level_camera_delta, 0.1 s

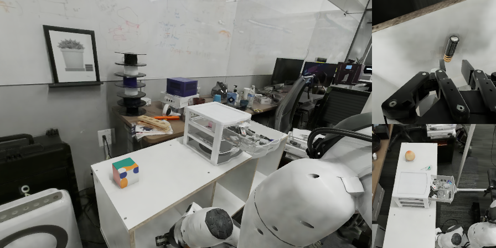R -23 661 449, -39 82 41, -88 -20 -44, 32. Camera 396, 3 39 92, 100 -8 0

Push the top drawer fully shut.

R508492491500500499499
